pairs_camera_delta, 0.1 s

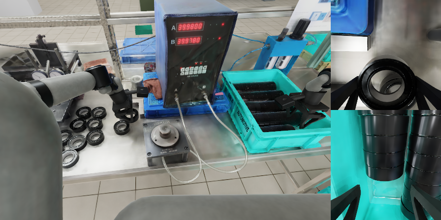R 487 38 609, 1 79 61, -9 -60 79, 63. L -147 18 686, 25 66 71, 18 69 -71, 67. Base. Camera 564, 0 -70 -71

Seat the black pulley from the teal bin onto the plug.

R: position x=+1 y=+5 z=+1 rotation rx=-0.4 ry=+0.1 rz=-0.1 grip=+1 | L: position x=+1 y=-1 z=+0 rotation rx=+0.3 ry=+0.0 rz=+0.0 grip=-11 | base forward=+0 left=+0 turn_left=+0.0
